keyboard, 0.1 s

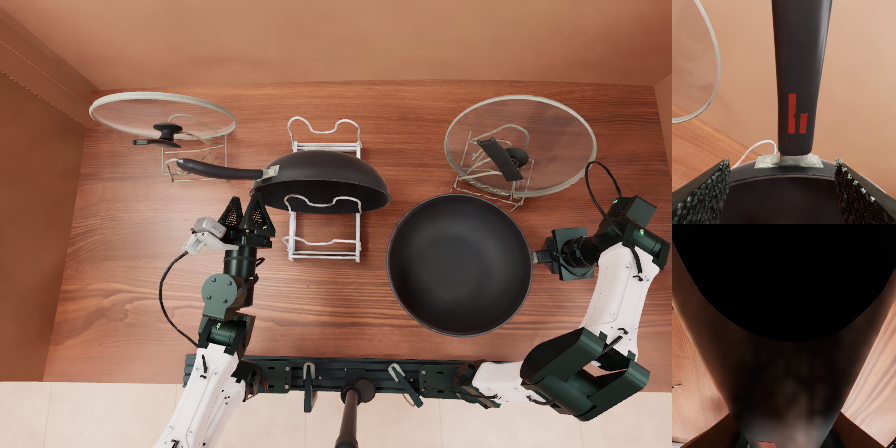R 419 887 120, -12 99 8, 9 9 -99, 29. L -203 715 205, 5 -4 100, 77 -63 -7, 65. Camera 1019, -5 98 22, 100 5 0

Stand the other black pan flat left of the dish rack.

R> a1 f1 s1 k1 x29 L> w3 x1
